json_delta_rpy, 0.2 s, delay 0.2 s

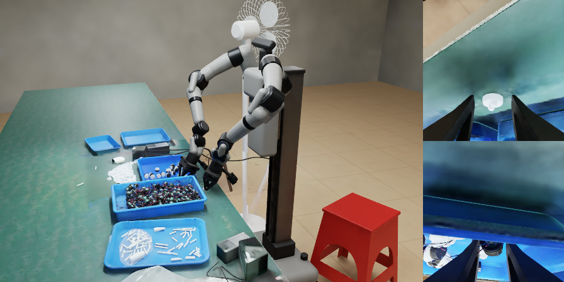R 412 26 20, 49 -4 -87, -7 99 -8, 26. L 325 143 17, 29 -21 -93, 59 81 0, 37. Camera 890 1690 836, -33 -88 -34, -94 35 0

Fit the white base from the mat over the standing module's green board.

{"right": {"position": {"x": -1.1, "y": -0.8, "z": -0.8}, "rotation": {"roll": -0.2, "pitch": 0.0, "yaw": 0.1}, "grip": 0.30}, "left": {"position": {"x": 0.6, "y": -0.1, "z": 0.4}}}
